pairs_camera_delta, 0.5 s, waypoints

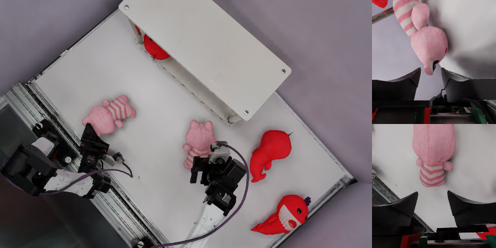R 66 164 1079, -25 -39 89, 96 2 27, 84. L -367 24 1123, 14 -87 47, -35 40 85, 60. Camera 1191, 0 -6 -100

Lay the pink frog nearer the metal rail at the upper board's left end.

R: position x=+0 y=+0 z=+0 | L: position x=+8 y=-5 z=+7 rotation rx=-0.9 ry=+2.0 rz=+0.8
